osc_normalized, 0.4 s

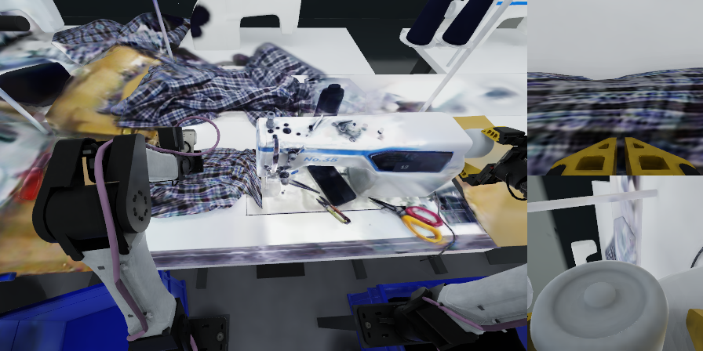R 372 -522 174, 95 10 -28, -28 4 -96, 94. L 492 280 20, 70 -1 -71, -2 -100 0, 5. Camera 20 83 596, 56 -5 -82, -6 -100 3

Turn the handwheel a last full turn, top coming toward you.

[-0.033, -0.022, 0.109, -0.023, 0.449, -0.007, -1.00, 0.000, 0.000, 0.000, 0.000, 0.000, 0.000, 0.90]
